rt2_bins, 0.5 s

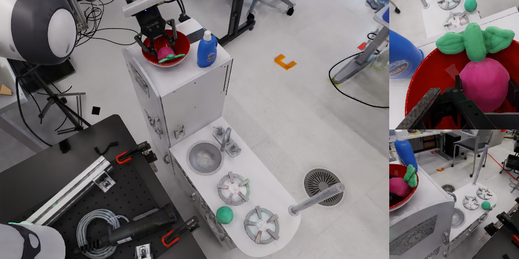R 552 370 413, 5 -65 -76, -96 18 -22, 52. Camera 308 -209 1034, 25 41 -88, 85 -52 0

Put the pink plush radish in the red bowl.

0 128 128 128 127 128 128 220
